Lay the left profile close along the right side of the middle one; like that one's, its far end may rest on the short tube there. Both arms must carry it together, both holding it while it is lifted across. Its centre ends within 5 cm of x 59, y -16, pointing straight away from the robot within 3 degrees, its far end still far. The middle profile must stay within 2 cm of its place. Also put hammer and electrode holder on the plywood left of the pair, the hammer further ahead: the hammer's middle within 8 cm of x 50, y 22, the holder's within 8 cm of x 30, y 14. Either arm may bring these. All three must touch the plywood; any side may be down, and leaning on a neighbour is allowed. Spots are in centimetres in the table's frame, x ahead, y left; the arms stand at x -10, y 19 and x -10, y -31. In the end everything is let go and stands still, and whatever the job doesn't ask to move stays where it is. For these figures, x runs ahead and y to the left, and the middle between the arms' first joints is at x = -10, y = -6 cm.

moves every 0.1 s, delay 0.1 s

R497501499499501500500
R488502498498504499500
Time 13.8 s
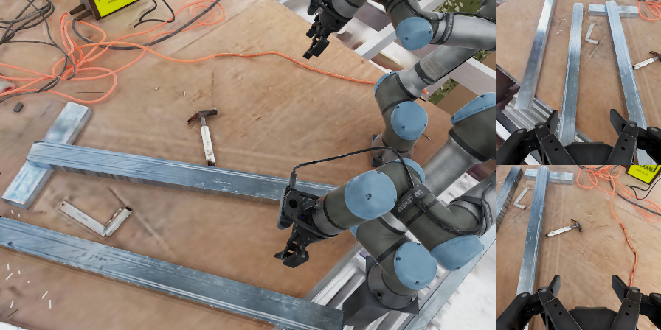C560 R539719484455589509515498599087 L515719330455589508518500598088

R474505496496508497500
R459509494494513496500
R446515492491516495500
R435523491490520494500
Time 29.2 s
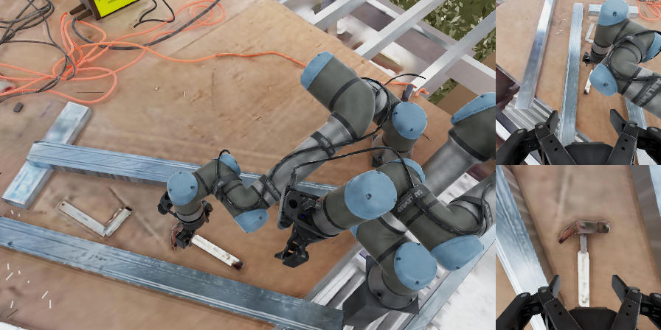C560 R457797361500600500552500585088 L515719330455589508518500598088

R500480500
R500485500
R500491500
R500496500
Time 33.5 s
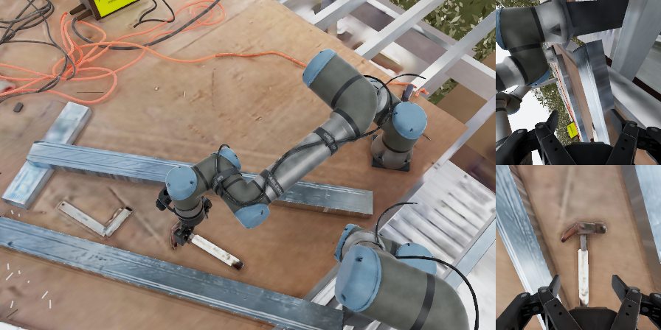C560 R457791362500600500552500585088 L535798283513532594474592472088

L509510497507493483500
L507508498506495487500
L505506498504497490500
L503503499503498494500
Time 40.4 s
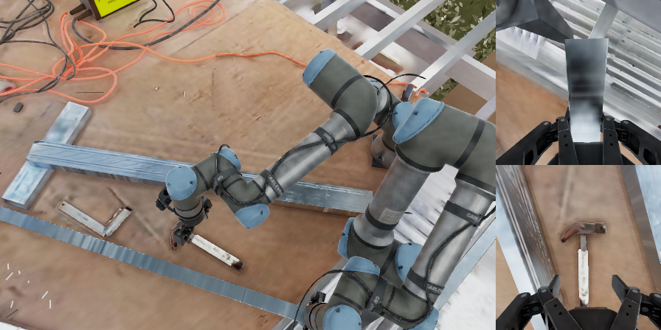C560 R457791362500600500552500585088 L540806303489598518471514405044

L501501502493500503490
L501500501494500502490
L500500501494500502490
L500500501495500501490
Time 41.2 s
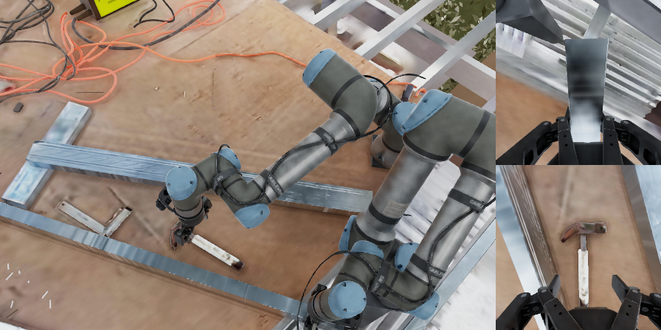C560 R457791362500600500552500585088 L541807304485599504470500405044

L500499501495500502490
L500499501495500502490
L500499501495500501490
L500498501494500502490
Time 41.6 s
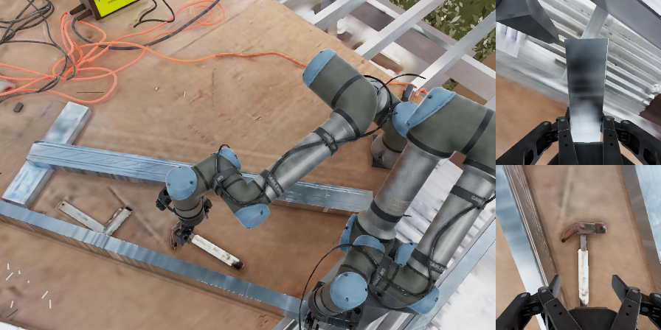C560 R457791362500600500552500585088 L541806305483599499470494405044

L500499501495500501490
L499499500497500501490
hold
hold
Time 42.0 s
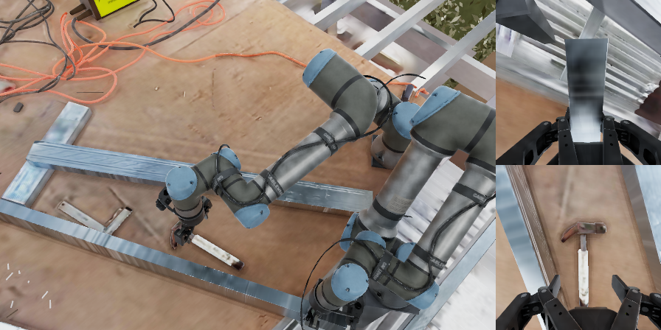C560 R457791362500600500552500585088 L541807306483598495470490405044

L499499498
L499499498
hold
hold
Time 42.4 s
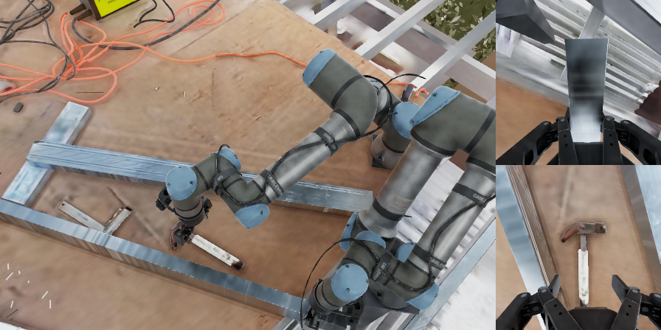C560 R457791362500600500552500585088 L541806305482598495470490405044

hold
R488502497501498504500
R457506488503493514500
R420508477506488527500
R397505470509486536500
R398498470510488538500
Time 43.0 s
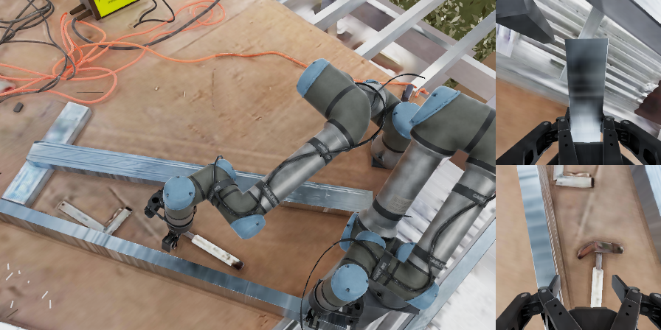C560 R434793355472596504540508591088 L541806305482598495470489405044

R415492475510491534500
R446491483507495524500
R476495492504498511500
R494499498
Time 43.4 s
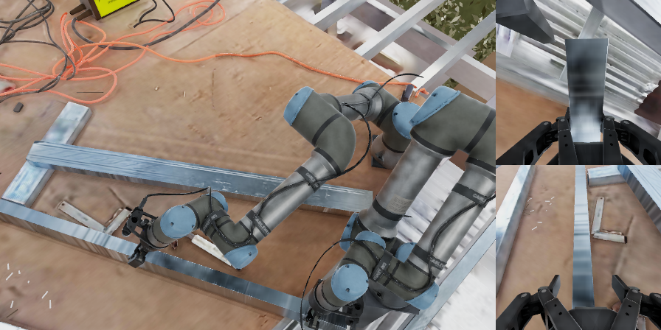C560 R411791348442581509530511595088 L541806305482598495470489405044

hold
hold
hold
hold
R497505502500500500483
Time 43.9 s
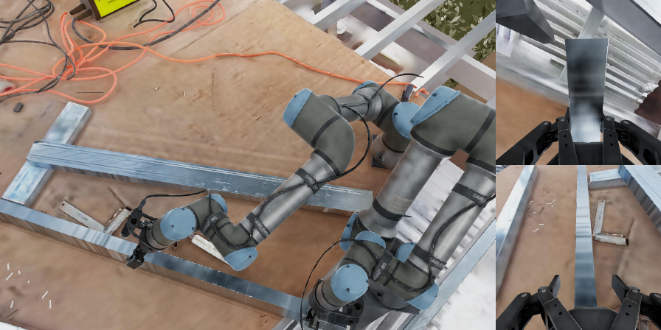C560 R411791347442581509530510595088 L541806305482598495470489405044

R493510502500500500483
R491512502500500500484
R491512502
R491512503
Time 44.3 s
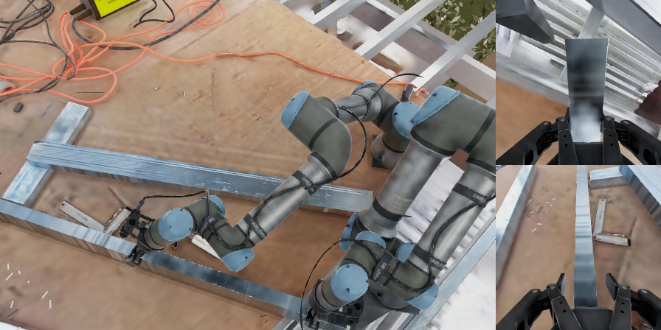C560 R409794348443581509530510595071 L541806305482598495470489405044

R490514503
R490513502
R494510501
R493509501
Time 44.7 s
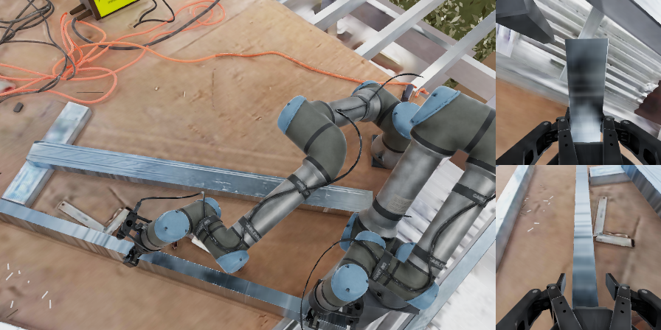C560 R405799349443581509530510595071 L541806305482598495470489405044

R492510501
R490513502
R491514502
R491514502
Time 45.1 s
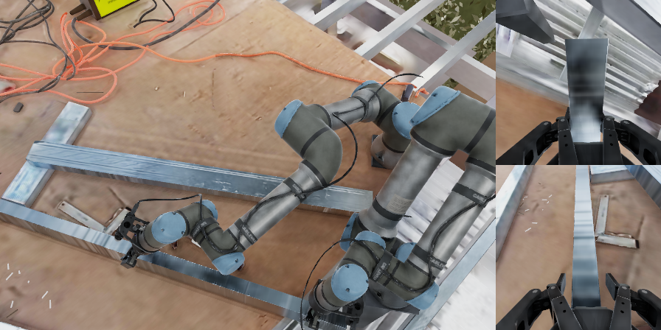C560 R402803349442581509530510595071 L541806305482598495470489405044

R492512502
R495507501
R498502501
R500500500500501500460
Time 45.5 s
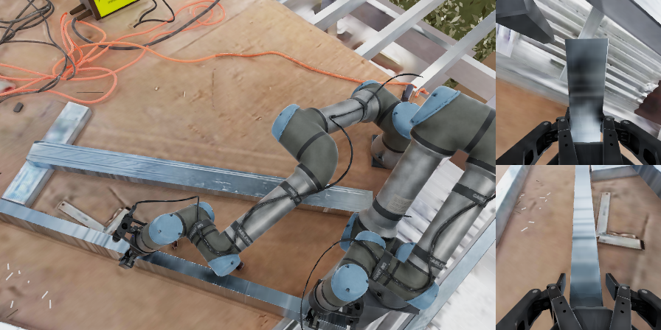C560 R400806350442581509530510595071 L541806305482598495470489405044

R500500500500501500460
R500500500500501500460
R500500499500500500460
R501501500500500500460
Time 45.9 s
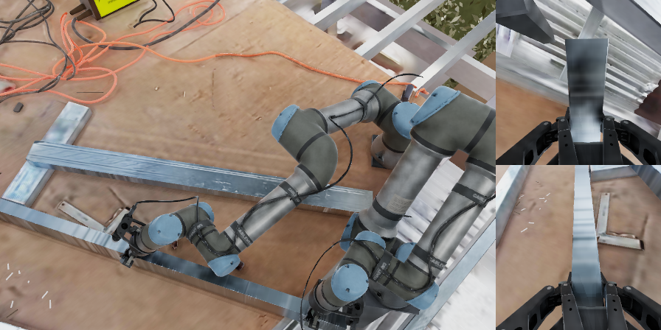C560 R400806350442581510530510595043 L541806305482598495470489405044

R501501500500500500460
R501501500500500500460
hold
hold
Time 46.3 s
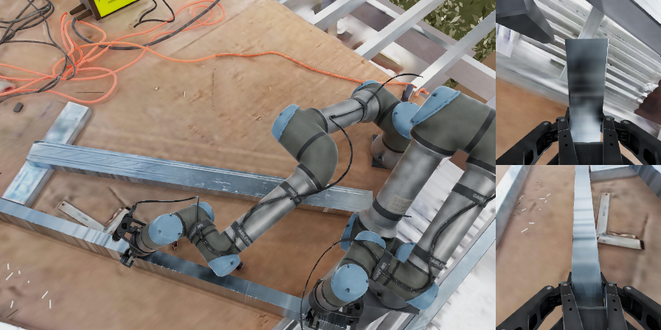C560 R400805350442581509530511595043 L541806305482598495470489405044

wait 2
R501499500 L500499500
R501497500 L500497500
R501495500 L500496500
R500493500 L500495500
R500491500 L500495500500500501490
R500489500500500501490 L500494500
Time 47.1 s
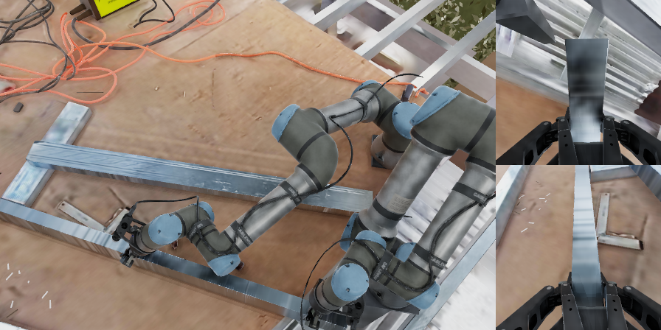C560 R400805350443581510530510595043 L541805305482598495470489405044

R500486500 L499494500
R499482500 L499493500500500501490
R499478499500500502490 L499491500
R499473498 L500489501501500502490
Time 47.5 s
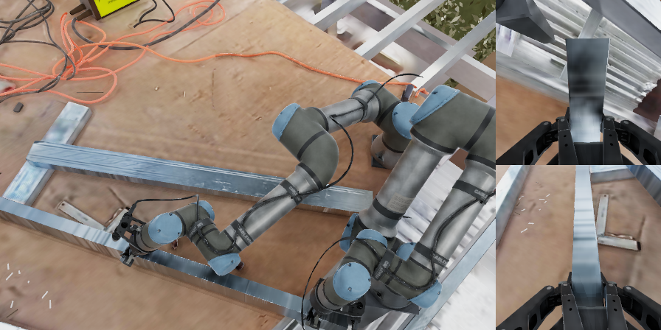C560 R401803350443581510530509595043 L541802305481598495471489405044

R499471498500500503490 L500489500
R499476498 L500492501
R498475498499500503490 L499492501500501501490
R499474498 L500491501
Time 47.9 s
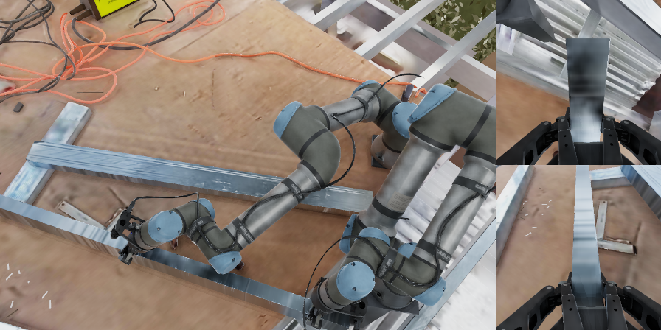C560 R401798350442580511530509595043 L541799305480598495471489405044

R499471498499500503490 L500489501501501502490
R499475498 L500492501
R499476499 L500495503
R499478500500500503490 L500497504
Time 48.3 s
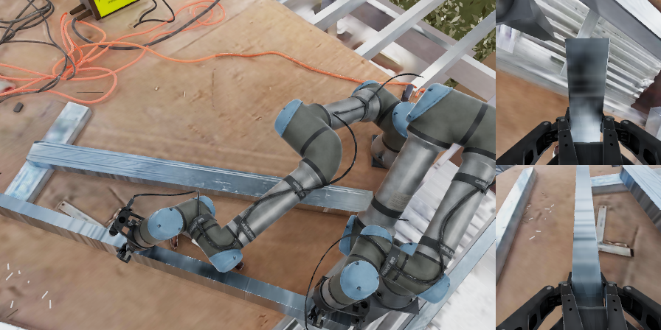C560 R401793350441580511530509595043 L541796305478598496470489405044

R499477501 L500497505501500501490
R499479501 L500497505
R500480501 L500497504501500502490
R500481501 L500498504
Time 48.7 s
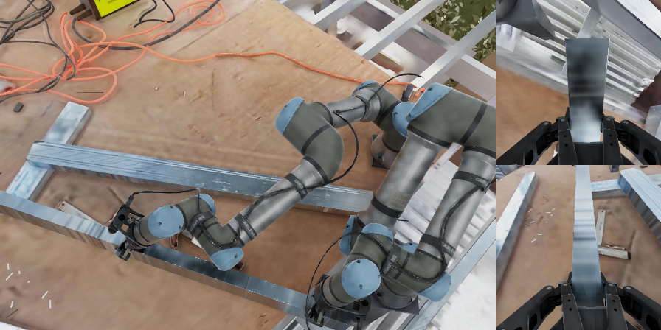C560 R401789351439579511530509595043 L541794306477597496471489405044

R500482501499500502490 L500498504
R499485500 L500500504
R499483503 L501497508
R500481506 L501494511
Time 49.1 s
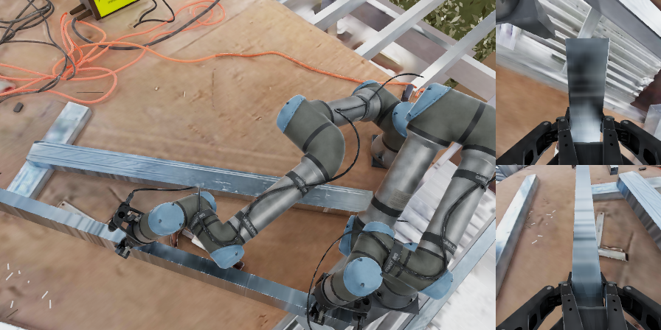C560 R401787352439578511529509595043 L541794307476597496471489405044

R500480510 L502491515
R500482507 L501494511500499500490
R499485503 L500497507
R499488500 L500500503
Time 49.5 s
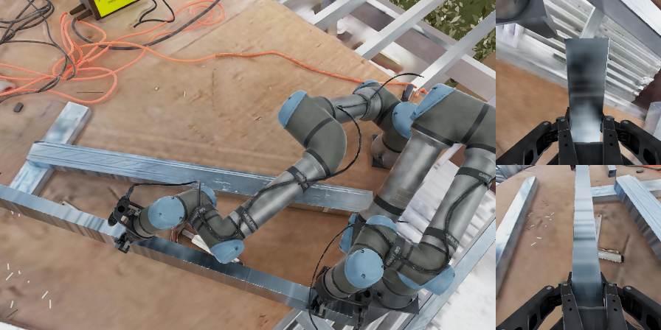C560 R401784355439578511529509595043 L542791311477597496472489405044

R499489499
R499490499
R499490499
R499490499
R499491499
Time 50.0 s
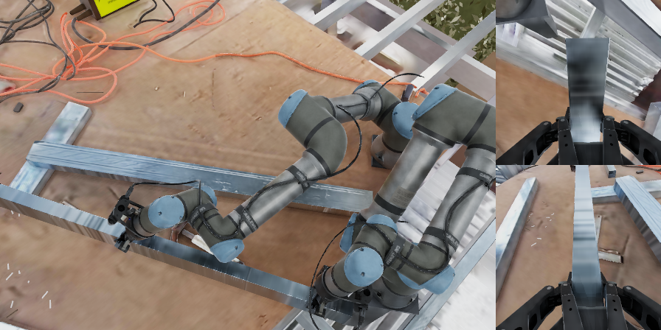C560 R401783355439578511529510595043 L542791311476597496472489405044

R499493499
R500496499
R500498499
hold
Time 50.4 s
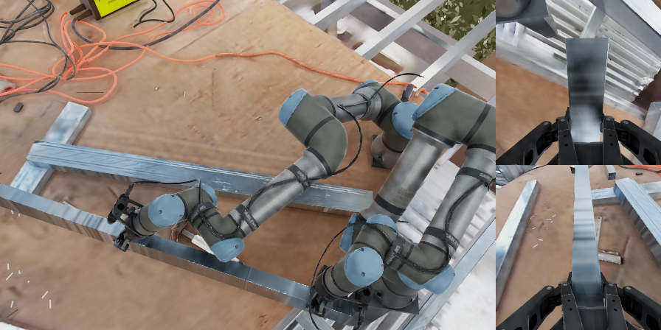C560 R401781355438578510529511595043 L541791311476597496472489405044

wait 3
R500499505501499500490 L501499505
R501498510 L502497511
R501496514 L502496516
R501495515 L501495516
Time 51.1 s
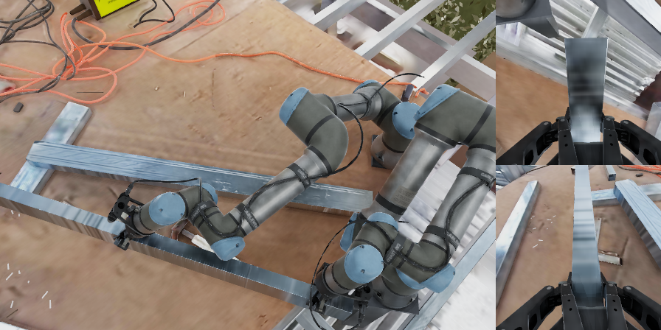C560 R401781357438578511529510595043 L542790314477597496472489405044

R500496510 L501496511
R501498510 L501497511
R501499510 L501498512500499500490
R501499515500499500490 L501499516
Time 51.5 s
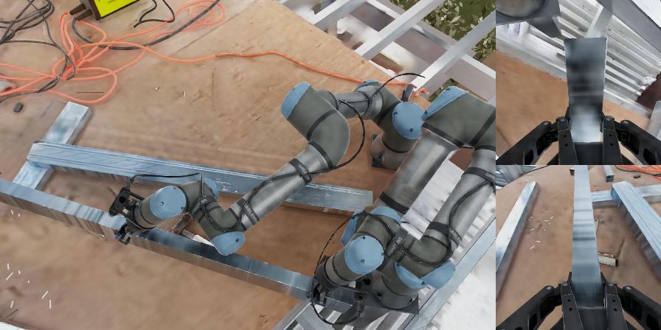C560 R401780361438578511529510595043 L543790319477597496472489405044

R501499514 L502500516
R502500514 L502500516
R501500514 L502499516500499501490
R501500515 L502499517
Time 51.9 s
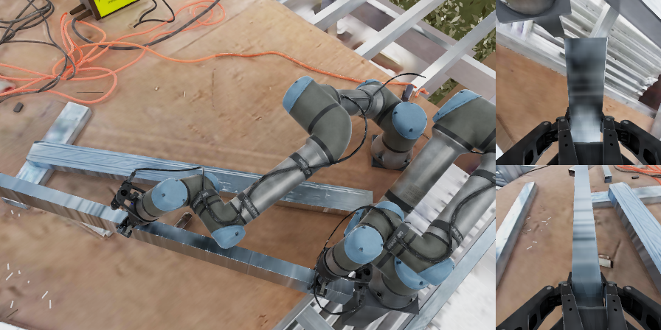C560 R402780365438578510528510596043 L543790325477597496473490404044

R501499510500499500490 L501499511
R501499512 L501500511
R501499511 L502500512
R502500515 L502499516
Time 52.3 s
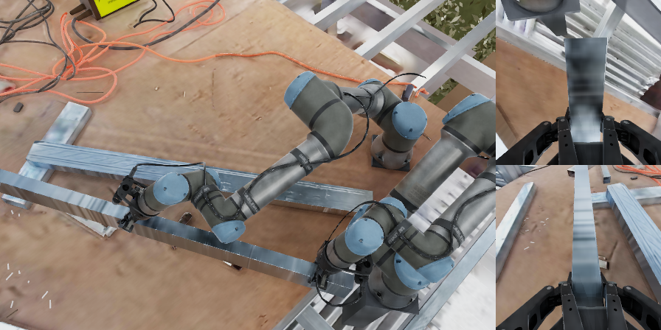C560 R402780369438578510527510596043 L544790330476597496474490404044

R502499515500499500490 L502499516500499500490
R502499515 L502500516
R501499515 L502500516
R502500515 L502499516
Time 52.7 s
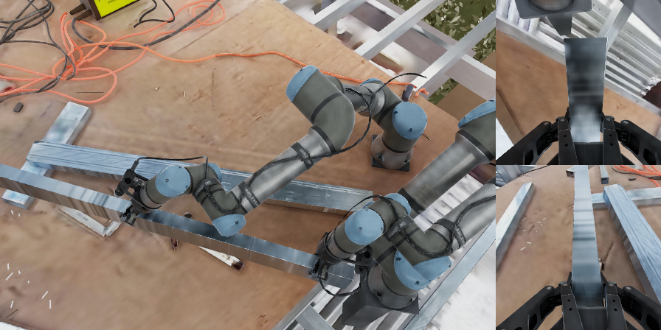C560 R403780374438578509526510596043 L545790335476597496474490404044

R501500511 L501499511
R502499511 L502499511
R502499511500499500490 L502499512500499500490
R503499515 L503500516
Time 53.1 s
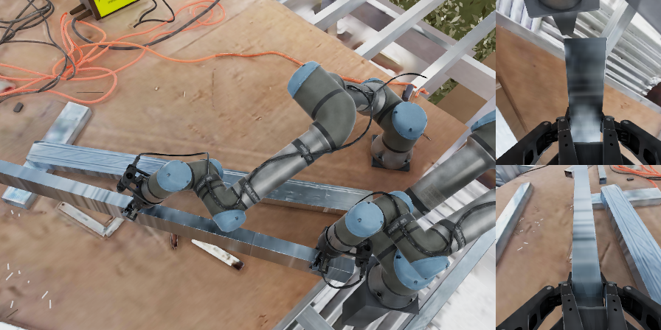C560 R404780378438578509526510596043 L546789340476597496474490404044

R502499514 L503500516
R503500515 L503499515
R503500515500499500490 L503499516500499500490
R503500515 L503499516
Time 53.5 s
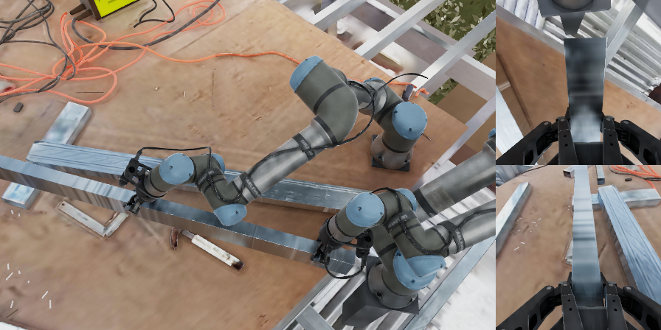C560 R405780383438578509525509596043 L547790346477597496475490404044

R501499511 L502499511
R502500511 L502499510
R503499512 L503499511
R504499516 L504499515500499500490
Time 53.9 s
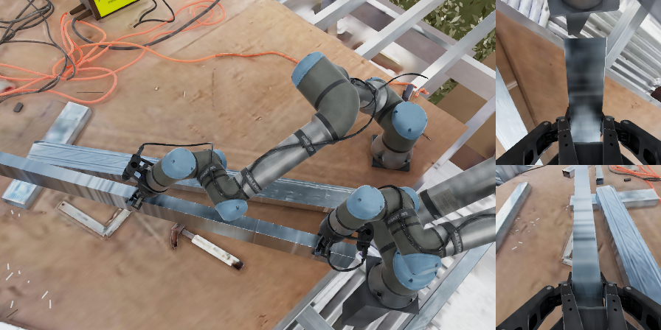C560 R405780386438578508524510597043 L548790351477597496476490403044

R504499515 L504499516
R504499515500499500490 L504499516
R504499515 L504499516
R504499515 L504498515500499501490
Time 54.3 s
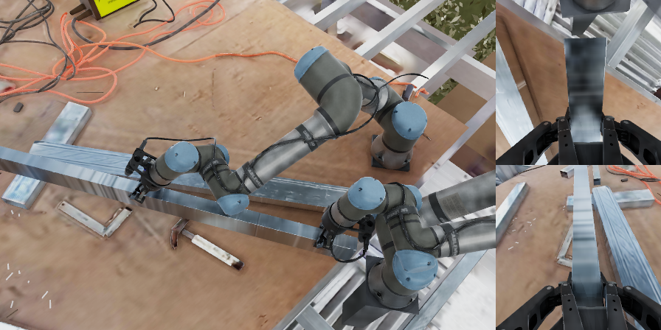C560 R407780392438578507523509597043 L550790357477597496477490403044

R503499511 L502498510
R503499511 L503498510
R504499512501499501490 L503499511
R505500516 L505499516501499500490
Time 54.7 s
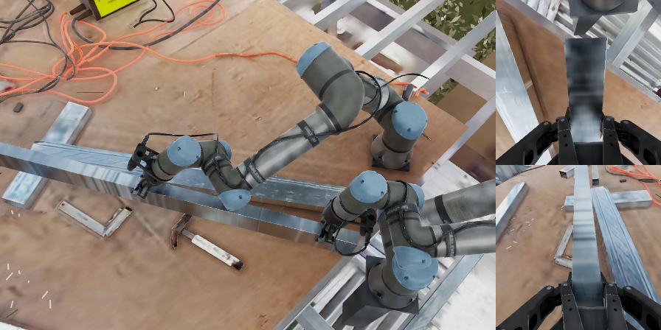C560 R408780394438578507523509597043 L552789361476597496477490403044

R505500516 L505499516
R505500515 L504498515
R505500515 L504499515
R505499515 L504499515
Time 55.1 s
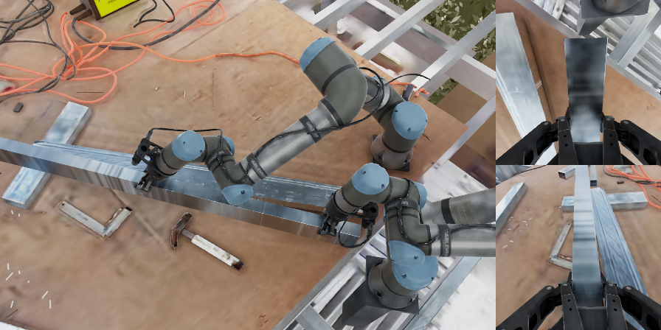C560 R410780399437577508522509597043 L554790366477597496478491403044

R503499510 L503498511
R503499510501499499490 L503498511501499500490
R504500511 L504499512
R506500515 L505499516
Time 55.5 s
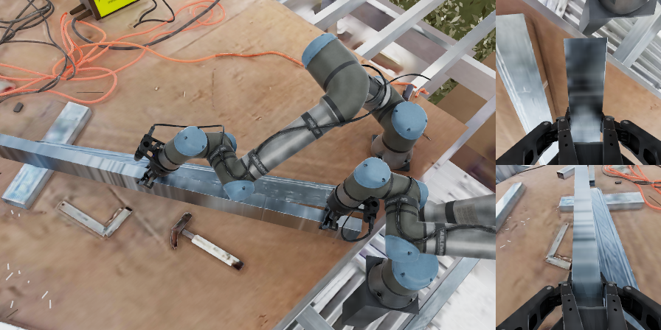C560 R411779403437578507521508597043 L555789371477597497479492403044

R506500516 L505499516
R505499515 L504498516
R505500515 L505499516
R505500514501499500490 L505499516501499500490
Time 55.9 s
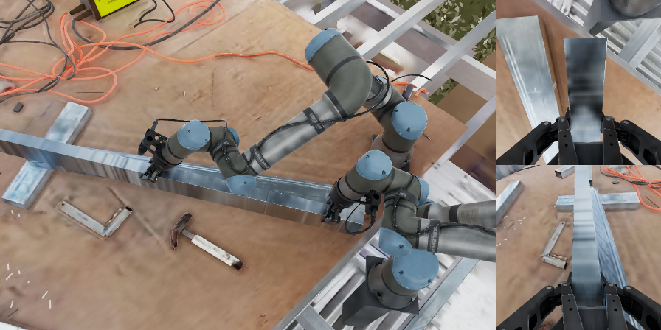C560 R413779408438578508522508597043 L558789376477597497479492403044

R504500510 L503499511
R504499511 L503499511
R504500512 L503499512
R505500515 L505499516
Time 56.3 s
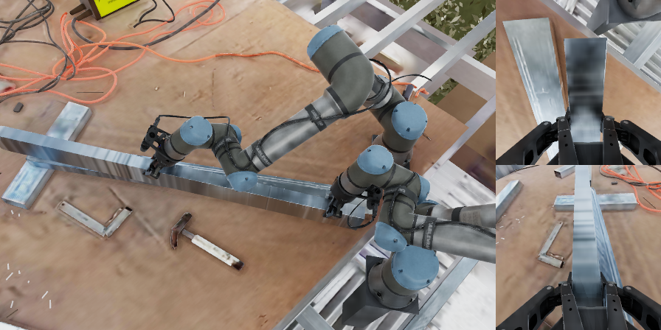C560 R415779411438578508521507598043 L559789381478597498479493402044

R505500515 L505499516501499500490
R505500515501499500490 L505498516
R505499515 L505499516
R505499515 L505499516
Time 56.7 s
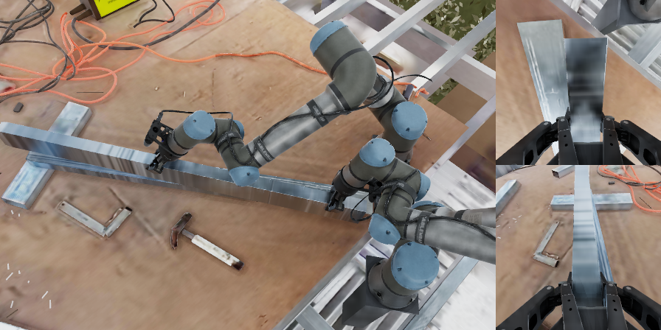C560 R417779416438578508520506598043 L561789386478597498480494402044

R504500511 L503499511
R504500511 L503499512501499500490
R504500511 L503499513
R506500515501499500490 L505499517
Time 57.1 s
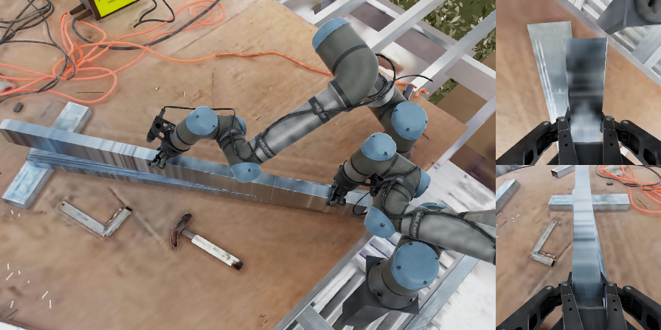C560 R418779420438578508520506598043 L563789391478598499481494402044

R505500515 L505498516
R506500514 L505499516501499500490
R505500514 L504499516
R506500514501500500490 L505499517
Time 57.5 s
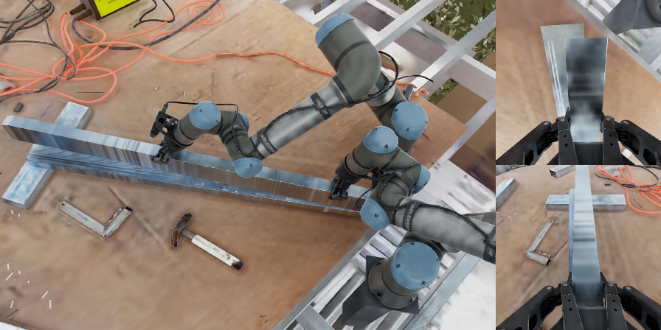C560 R420779424438578508519505598043 L565789396478598499482495402044

R504500511 L502498512
R504500511 L503499512
R504500512 L503499513501500501490
R505501515501499499490 L504499517
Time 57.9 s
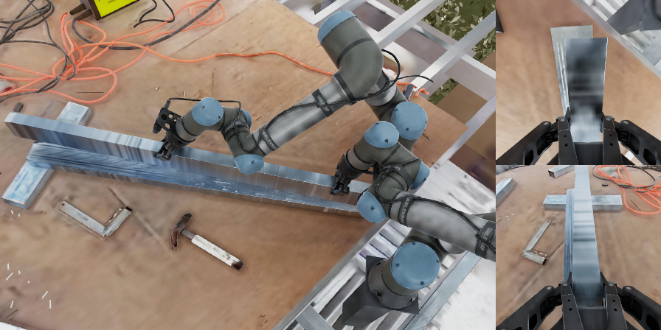C560 R422779428438578509519504598043 L567789401478598499482495402044

R505500514 L505499517502499500490
R505500514 L504499517
R506501514 L505499517
R506500515501500500490 L505499517
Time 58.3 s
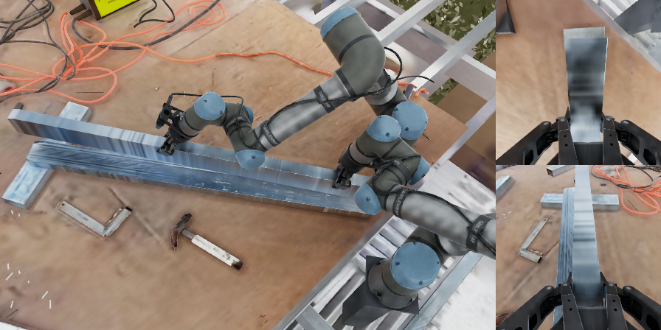C560 R423779433438578509518503598043 L569789407479598500482497402044

R504500510 L503498512
R504500510 L503499512
R504500511 L503499513501499500490
R506501515501499500490 L505499517
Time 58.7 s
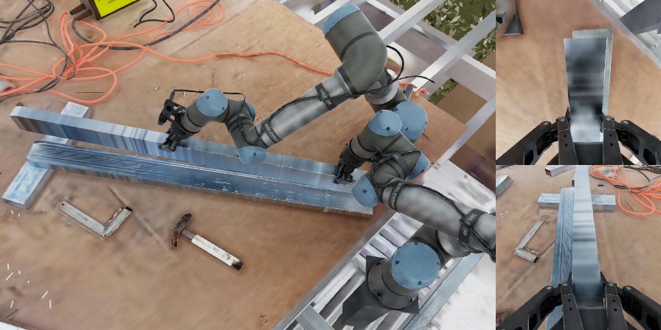C560 R425779436438578510518502598043 L570789411479598501483497402044

R506500515 L505498517
R505501515 L504499517501499500490
R505500514 L504499516
R505501514501499500490 L504499517502499500490
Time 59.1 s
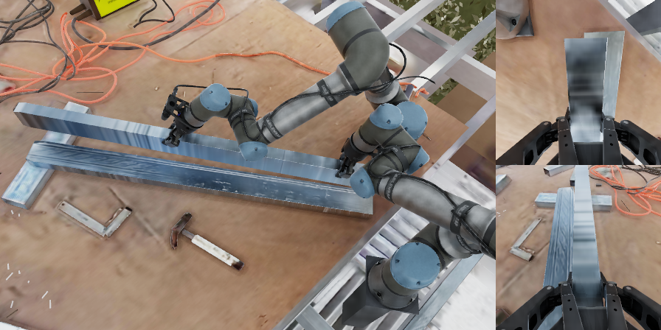C560 R427779441438578510517501599043 L572789417479598501484498401044

R504500511 L503498512
R504505509 L502503511
R504509508 L502507510
R505512511 L503511513
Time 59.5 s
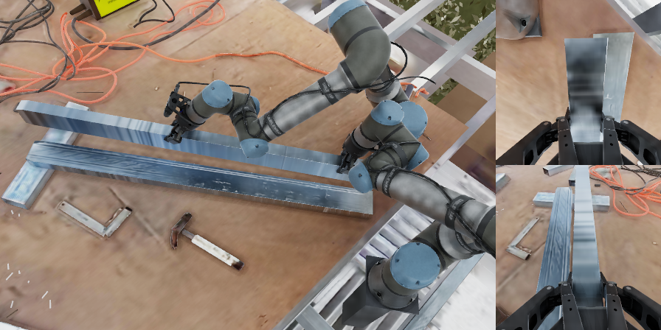C560 R428780444438578510516501599043 L574790420479598502484499401044

R504512510 L503509513
R503516507 L501510509
R501519504500500498490 L500510506
R501520503 L500511503
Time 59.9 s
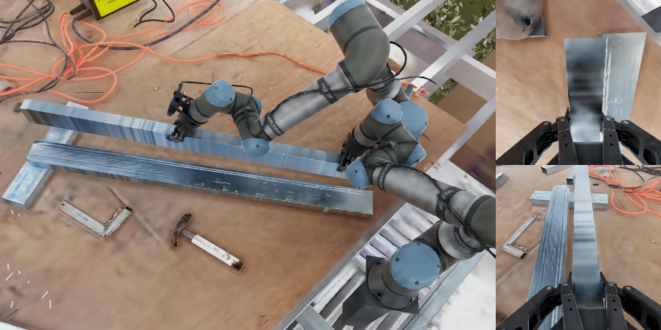C560 R429784447438577510516501599043 L575794424479598502484499401044

R501519503 L500509503501499500490
R501516502 L500508502
R501516502 L500508502500499499490
R501514502 L499508501
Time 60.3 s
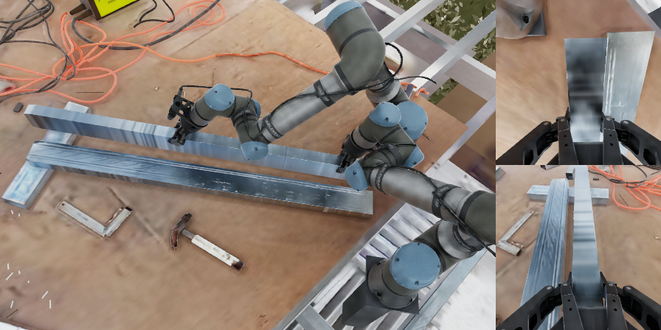C560 R429788447438578510516501599043 L575797424479598503485500401044

R501514503500500499490 L499507502
R501512503 L499506502
R501512503 L500505502
R501512502501499498490 L500505501
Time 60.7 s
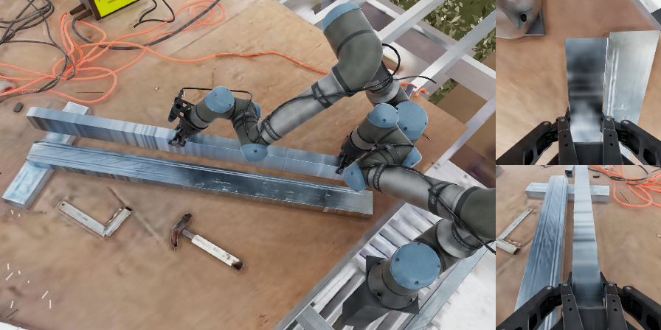C560 R429791448439578510516501599043 L575800425480598502485499401044

R501511502 L499504501501500499490
R501508502 L499503501
R501507501 L499503500
R501507501 L499503501
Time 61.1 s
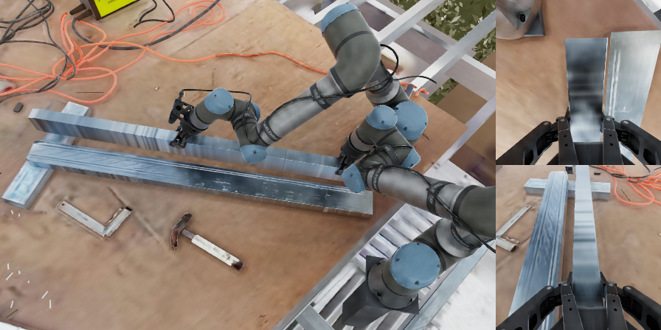C560 R429793448440579510515500599043 L575801425481598503485500401044

R501509501 L499504501
R501508501 L499504501
R501509501 L499503501
R501508501 L499503501
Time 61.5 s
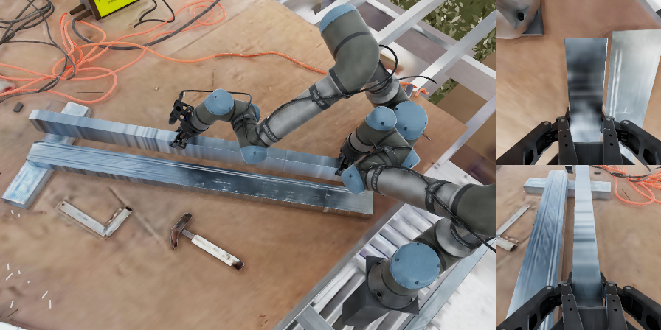C560 R429795448439579510515500599043 L575803425481598503485500401044

R501508501 L499503501
R501507501 L499503500
R501507501 L499502500
R501507501 L499502500
